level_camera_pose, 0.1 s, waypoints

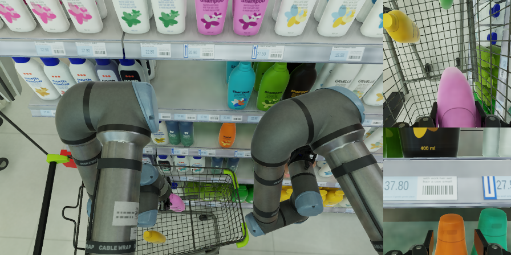R 347 839 507, 6 15 99, 100 0 -6, 53. L -119 1119 324, 17 99 2, 6 -3 100, 44. Camera 749, -2 85 52, 100 2 0
R587710377506515599600500494053 L470780331517599502506497600044

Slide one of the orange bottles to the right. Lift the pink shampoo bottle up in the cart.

R586709376506517598600500494053 L470780331517599502506497600005
